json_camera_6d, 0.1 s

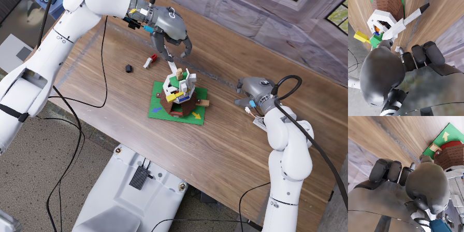R 226 -71 784, -16 20 97, -31 92 -24, 23, tips -35 -150 236, -33 -180 237, -13 -152 139, 9 -147 136, 26 -157 126. L 10 -190 722, 14 53 83, 91 -41 11, 26, tips -35 141 237, -35 175 237, -12 143 142, 9 141 144, 23 151 131. Camera 956, 0 -23 -97
{"right": {"position": [0.226, -0.071, 0.784], "rotation": [0.939, 0.334, 0.081, -0.306, 0.920, -0.243], "gripper": 0.023, "thumb": [-0.035, -0.150, 0.236], "index": [-0.033, -0.180, 0.237], "middle": [-0.013, -0.152, 0.139], "ring": [0.009, -0.147, 0.136], "little": [0.026, -0.157, 0.126]}, "left": {"position": [0.010, -0.190, 0.722], "rotation": [-0.402, -0.739, 0.541, 0.905, -0.409, 0.113], "gripper": 0.026, "thumb": [-0.035, 0.141, 0.237], "index": [-0.035, 0.175, 0.237], "middle": [-0.012, 0.143, 0.142], "ring": [0.009, 0.141, 0.144], "little": [0.023, 0.151, 0.131]}}

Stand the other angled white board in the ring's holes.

{"right": {"position": [0.255, -0.054, 0.806], "rotation": [0.930, 0.366, 0.031, -0.348, 0.905, -0.243], "gripper": 0.026, "thumb": [-0.035, -0.150, 0.236], "index": [-0.033, -0.179, 0.237], "middle": [-0.013, -0.152, 0.139], "ring": [0.009, -0.147, 0.136], "little": [0.026, -0.157, 0.126]}, "left": {"position": [0.000, -0.182, 0.734], "rotation": [-0.323, -0.770, 0.551, 0.938, -0.336, 0.080], "gripper": 0.029, "thumb": [-0.035, 0.141, 0.237], "index": [-0.034, 0.174, 0.236], "middle": [-0.012, 0.144, 0.142], "ring": [0.009, 0.141, 0.144], "little": [0.023, 0.151, 0.131]}}
